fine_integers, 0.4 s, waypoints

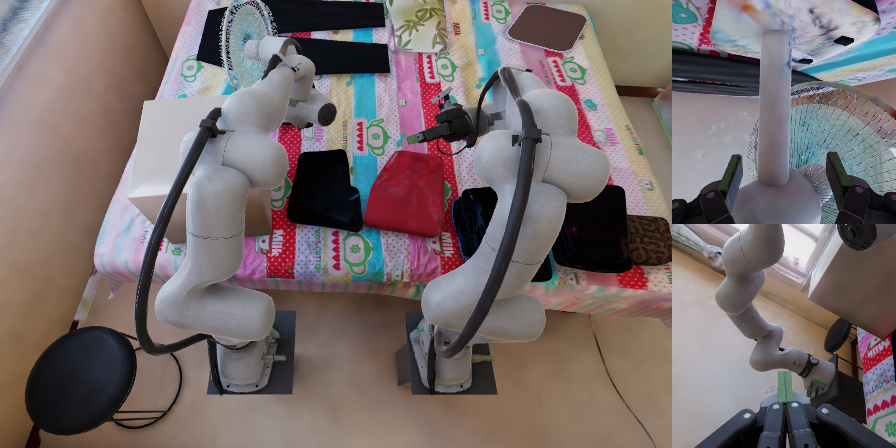R 471 -182 346, -38 92 9, 44 26 -86, 0. L 841 206 191, 79 44 -42, -50 87 -2, 78. Camera -195 35 1133, 45 -1 -89, 0 -100 1
47081,-18167,34638,-13298,-6553,-1128,0,84130,20643,19079,-5331,19444,3117,7755

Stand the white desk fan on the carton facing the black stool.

47095,-18162,34651,-13303,-6555,-1120,23,91668,23532,19104,-4872,19316,3263,7762
